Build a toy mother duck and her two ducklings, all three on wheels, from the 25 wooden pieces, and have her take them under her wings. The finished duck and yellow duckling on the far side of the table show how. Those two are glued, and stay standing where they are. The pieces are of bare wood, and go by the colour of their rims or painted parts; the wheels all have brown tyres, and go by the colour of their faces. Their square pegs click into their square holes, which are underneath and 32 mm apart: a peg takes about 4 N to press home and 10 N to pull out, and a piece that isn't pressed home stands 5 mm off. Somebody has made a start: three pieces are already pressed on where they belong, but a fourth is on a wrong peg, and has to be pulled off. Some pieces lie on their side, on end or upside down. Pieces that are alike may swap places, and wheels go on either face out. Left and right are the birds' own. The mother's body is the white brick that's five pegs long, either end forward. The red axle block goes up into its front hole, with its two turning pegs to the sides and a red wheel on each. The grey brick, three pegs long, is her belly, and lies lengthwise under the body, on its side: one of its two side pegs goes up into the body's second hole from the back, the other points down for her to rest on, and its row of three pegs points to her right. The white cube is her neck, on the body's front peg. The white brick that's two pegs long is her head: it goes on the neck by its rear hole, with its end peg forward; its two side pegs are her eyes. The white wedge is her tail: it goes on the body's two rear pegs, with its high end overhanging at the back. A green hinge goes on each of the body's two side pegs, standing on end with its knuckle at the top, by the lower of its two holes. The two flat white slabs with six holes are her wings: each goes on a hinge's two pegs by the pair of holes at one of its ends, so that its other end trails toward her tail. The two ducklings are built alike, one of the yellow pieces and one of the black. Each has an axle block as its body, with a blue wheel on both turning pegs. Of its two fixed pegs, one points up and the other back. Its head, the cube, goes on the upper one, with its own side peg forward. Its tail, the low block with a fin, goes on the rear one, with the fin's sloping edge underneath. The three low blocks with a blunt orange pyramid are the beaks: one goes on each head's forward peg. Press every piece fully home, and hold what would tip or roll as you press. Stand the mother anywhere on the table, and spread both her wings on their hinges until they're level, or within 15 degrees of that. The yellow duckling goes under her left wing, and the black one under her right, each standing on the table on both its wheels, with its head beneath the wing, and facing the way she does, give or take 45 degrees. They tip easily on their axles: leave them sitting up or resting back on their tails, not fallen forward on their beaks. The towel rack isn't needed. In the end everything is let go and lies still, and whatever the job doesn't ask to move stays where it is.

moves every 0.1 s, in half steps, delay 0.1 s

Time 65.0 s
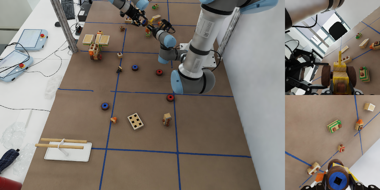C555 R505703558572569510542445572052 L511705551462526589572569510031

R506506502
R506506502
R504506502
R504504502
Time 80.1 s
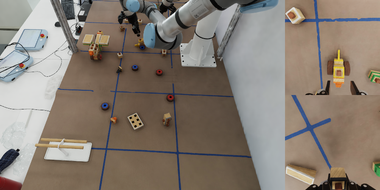C555 R528737622464592515462501407032 L491723551532595497505502600045

R286468460500448500490
R284470460500448500490
R282472461500448500490
R282472461500448500490
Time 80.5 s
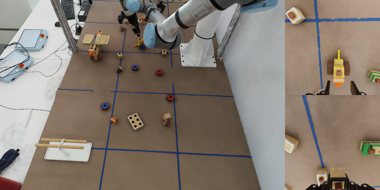C555 R503733617462592508482501402032 L491723551532595497505502600045

R282472461500448500490
R284474460500448500490
R286476460500450500490
R304486465500454500490
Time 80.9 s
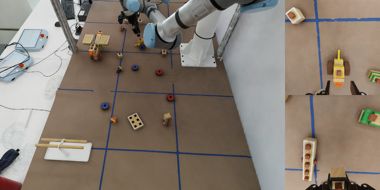C555 R477731612462592500504501400032 L491723551532595497505502600045

R322494469500458500490
R365508477498468500490
R401522483498476500490
R437524489500486502490
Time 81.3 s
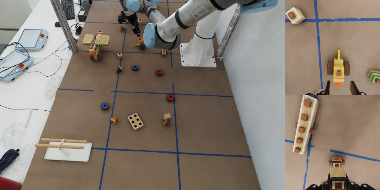C555 R455730608463593493521501402032 L491723551532595497505502600045

R464524494500492502490
R482518497
R490512498
R494506500
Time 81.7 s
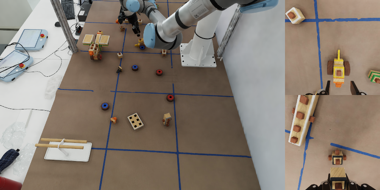C555 R450733607463592491526501403032 L491723551532595497505502600045

R498504500
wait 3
R502508498
R502516496
R504524496498498498490
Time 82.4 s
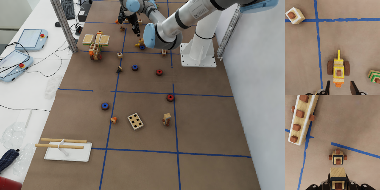C555 R449733607462592491526501403032 L491723551532595497505502600045

R504530494
R504530494
R504530494
R504524494
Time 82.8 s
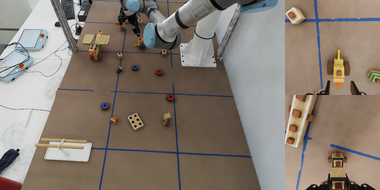C555 R449737607463592490527501404032 L491723551532595497505502600045

R504518494
R502512496
R502506498
hold
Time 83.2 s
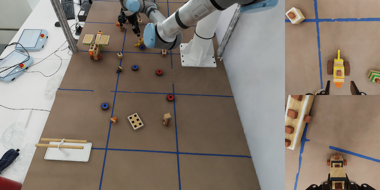C555 R450739606463592490527500404032 L491723551532595497505502600045

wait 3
R500502498
R500504498498500498490
R500506498
R500506498
R500506500
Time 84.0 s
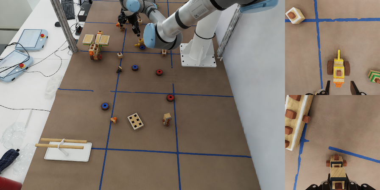C555 R450740606463592489527500404032 L491723551532595497505502600045

R500506500
R500504500
R500504500
R500504500
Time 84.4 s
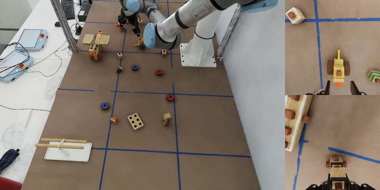C555 R450741606464593489527499404032 L491723551532595497505502600045

R500504500
hold
R500504500
hold
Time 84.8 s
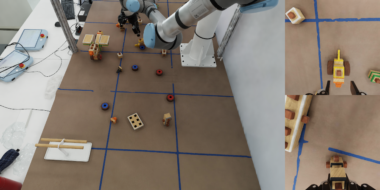C555 R450741606464593489527499404032 L491723551532595497505502600045

R500504500
R500504500
R500504500
R500504500
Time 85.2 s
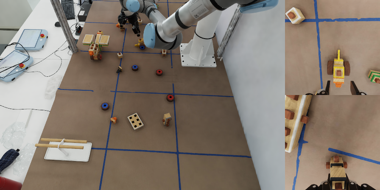C555 R450742606464593489527499404032 L491723551532595497505502600045

R500506500
R500506500
R498506500
R500506500
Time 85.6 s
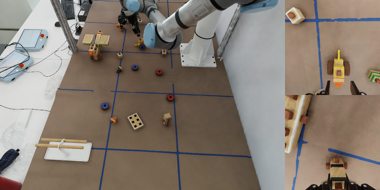C555 R450742606464593489527499404032 L491723551532595497505502600045

R500506500
R500504500
R500504500
hold
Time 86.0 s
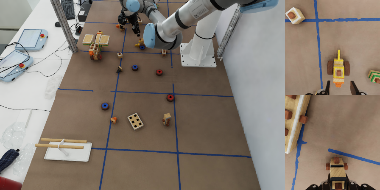C555 R450743606464593489527499404032 L491723551532595497505502600045

R500504500
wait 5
R500500500
hold
hold
hold
R500494500 L502488500498494498511
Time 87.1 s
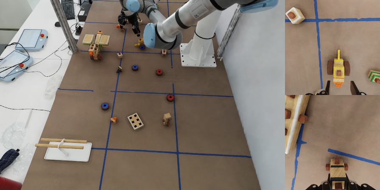C555 R450743605464592489527499404032 L491723551532595497505502600045

R500490500 L502474498498488498511
R502470500 L504434496494470494511
R502450498 L504398496490454492511
R513422487486508503490 L506356492485434489500
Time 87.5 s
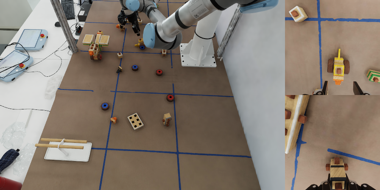C555 R450742605464593489527499404032 L491719551533594497500503600056

R525402479476514503490 L507326488481420487500
R552386455452530506490 L507304488479410485500
R575376434432540507490 L509290486477404483500
R596376415414552508490 L511296487477404483500
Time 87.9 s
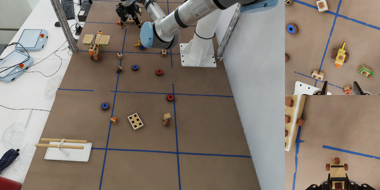C555 R453732602462591482521490403032 L492700550538592502470511595056

R613382400402558509490 L516302491477404483500
R621386392396562511490 L522354497483422487500
R625390390392564511490 L526404501486440491500
R627390388388564511490 L524450503492460494500
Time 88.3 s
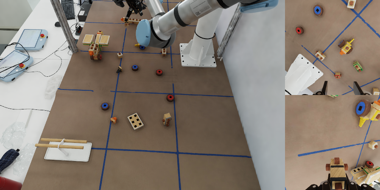C555 R465719591451578460501455411032 L493678549542590509438522575056

R629390390388564511490 L520484501494476496500
R629390392386564510490 L514498499498488498500
R629390394386566510490 L508504500500494498500
R627392396386566510490 L506504502
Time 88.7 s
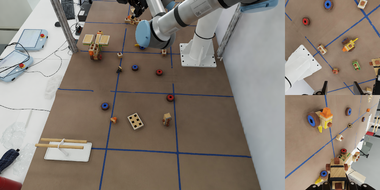C555 R482705574432549445483417447032 L495673549542590512429525566056

R625394400388564509490 L506504502
R614404412400558509490 L506504502
R602416425412552508490 L506502502
R579440446432540505490 L504502502
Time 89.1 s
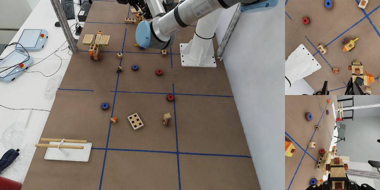C555 R495694563418524447479403488032 L496673549542590512429525566056

R558456461450532502490 L504502502
R537472476468520502490
R521484487482512501490
R512492493490506500490
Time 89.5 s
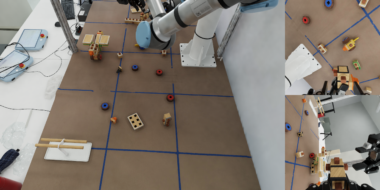C555 R503688557411511456481403514032 L496674549543590512429525566056

R506496498
hold
hold
hold
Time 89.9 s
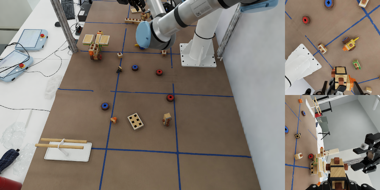C555 R504687557410509457482403518032 L496674549543590512429525566056

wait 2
L502508500
L506516500498498502500
L514532501
L522546503
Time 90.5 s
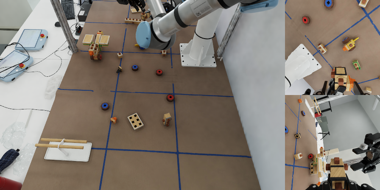C555 R504687557410509457482403518032 L496674549543590512429525565056

L528556505
L530562507
L528558507
L526552507
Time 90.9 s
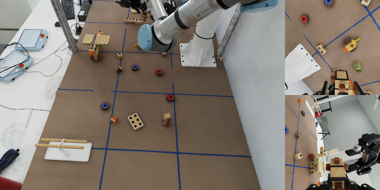C555 R504687557410509457482403518032 L499680550542590512428525565056

L520542505
L516534505
L510524504
L508518502
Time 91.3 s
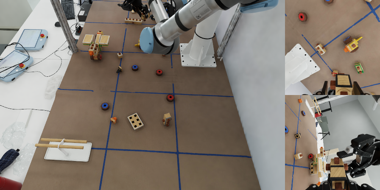C555 R504687557410509457482403518032 L502685550542590512428525565056

L504512500
L504508500
L502504500500500500460
L502504500500500500460
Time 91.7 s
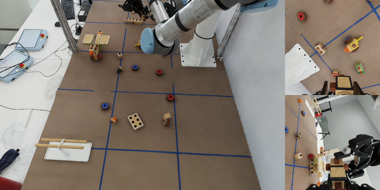C555 R504687557410509457482403518032 L502687551542590512428525565056

L500502500500500500460
hold
L500500500500500500460
L500500500500500500460
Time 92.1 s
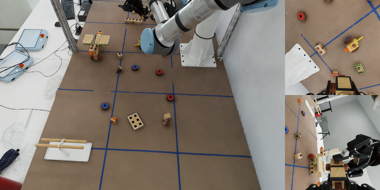C555 R504687557410509457482403518032 L502687551542590512428525565043

R500500500500500500514 L500500500500500500460
R500500500500500500513
R500500500500500500513
R500500500500500500513
